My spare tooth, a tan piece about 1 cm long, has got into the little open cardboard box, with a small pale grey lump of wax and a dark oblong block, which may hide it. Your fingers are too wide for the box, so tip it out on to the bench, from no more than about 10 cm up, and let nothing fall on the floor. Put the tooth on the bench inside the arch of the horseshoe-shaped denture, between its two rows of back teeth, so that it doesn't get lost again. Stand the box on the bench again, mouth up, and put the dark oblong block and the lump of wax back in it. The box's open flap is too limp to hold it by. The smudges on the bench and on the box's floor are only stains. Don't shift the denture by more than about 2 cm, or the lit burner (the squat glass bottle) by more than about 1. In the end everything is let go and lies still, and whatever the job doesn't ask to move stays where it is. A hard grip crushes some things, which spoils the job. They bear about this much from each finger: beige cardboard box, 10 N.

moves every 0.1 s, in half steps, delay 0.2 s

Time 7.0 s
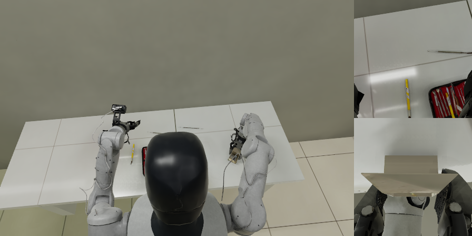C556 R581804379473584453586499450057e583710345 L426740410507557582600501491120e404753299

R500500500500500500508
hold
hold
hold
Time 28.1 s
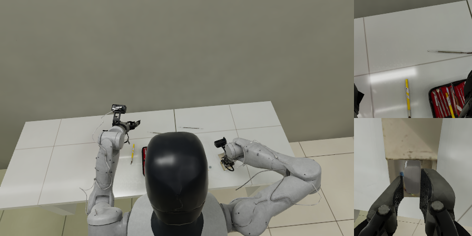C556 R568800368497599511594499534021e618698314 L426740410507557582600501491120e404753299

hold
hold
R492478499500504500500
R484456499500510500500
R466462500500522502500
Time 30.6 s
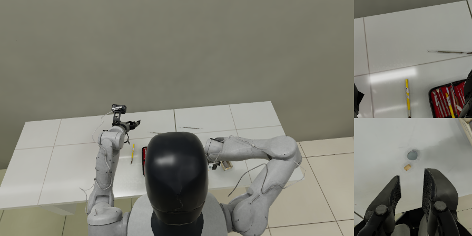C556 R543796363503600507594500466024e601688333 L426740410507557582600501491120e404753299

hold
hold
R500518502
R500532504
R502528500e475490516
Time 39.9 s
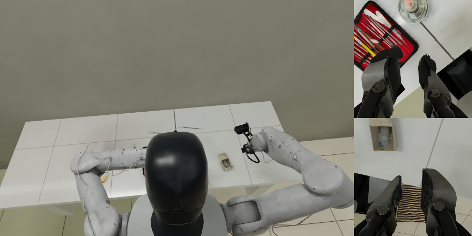C556 R586760370491596526594500534021e606652292 L491754359521590538577509437017e399709329

L551528492492512505500
L563534487489514507500e564486527
L539522491494508506500e539472519
L536522505496506506500
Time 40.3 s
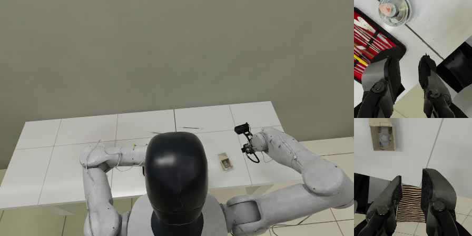C556 R586760370491596526594500534021e606652292 L501758356520593531571508430017e409706334

L548534504492510505500
L560540498490512505500
L536526499494506504500e541478511
L538526501494506506500e545472509
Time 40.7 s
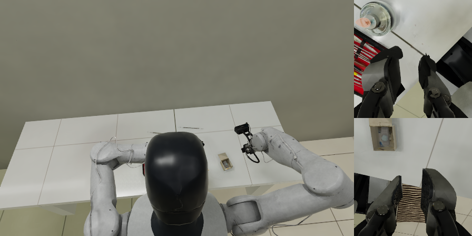C556 R586760370491596526594500534021e606652292 L510764356519595525566507425017e419704338

L545532511495510508500
L558542506491512507500
L534528504494506504500
L534528502494506504500e546490501
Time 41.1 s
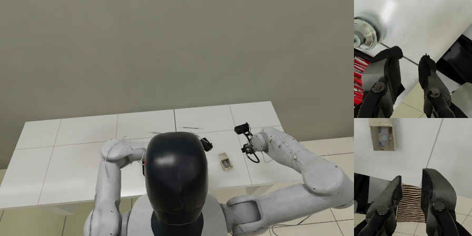C556 R586760370491596526594500534021e606652292 L520770356517597519560505420017e430702339

L548538504490510505500e564490499
L557542510491512507500
L533526508496506506500
L524536504496502504500
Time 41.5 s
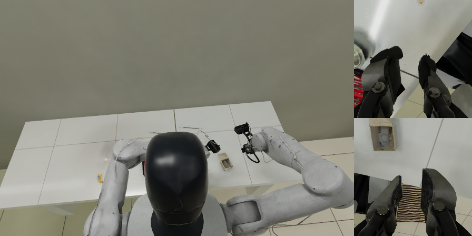C556 R586760370491596526594500534021e606652292 L529777356515598512554502416017e441703339

L530554504496504504500
L534560502494506504500
L522540504496504502500
L510534505
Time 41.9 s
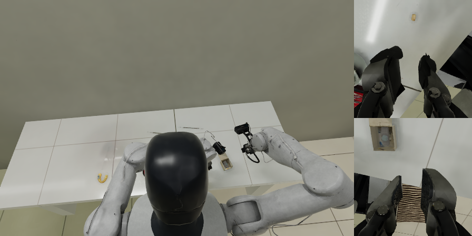C556 R586760370491596526594500534021e606652292 L536785357513599508551500414017e451706337

L506536504
L504536500
L504530500
L504524500
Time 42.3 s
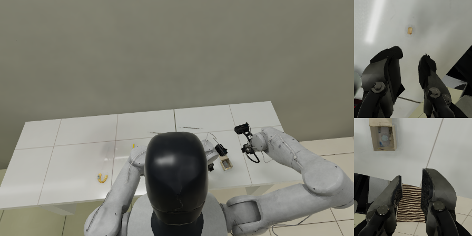C556 R586760370491596526594500534021e606652292 L538793358513599507550499414017e456710335

L502518502
L502516502
L502516502
L502516500
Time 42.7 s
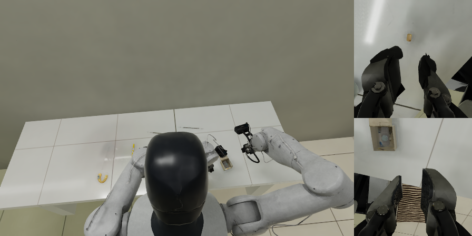C556 R586760370491596526594500534021e606652292 L539797359512599506550499414017e457713334

L502516500
L502510500
L500504500
hold
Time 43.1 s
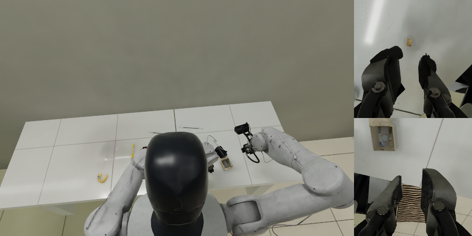C556 R586760370491596526594500534021e606652292 L539800359512599506550499414017e458714333

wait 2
L500508502500504500500
L502512502500508500500
L502514502500508500500
L502514502500508500500
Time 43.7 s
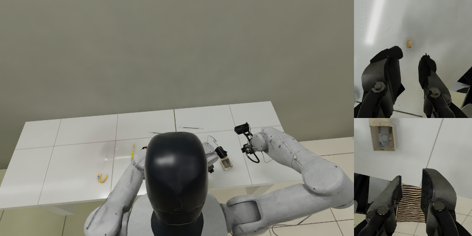C556 R586760370491596526594500534021e606652292 L539801359513599506549499413017e459715333

L500510502
L502510500500506502500
L504512500500508500500
L502514502502508500500
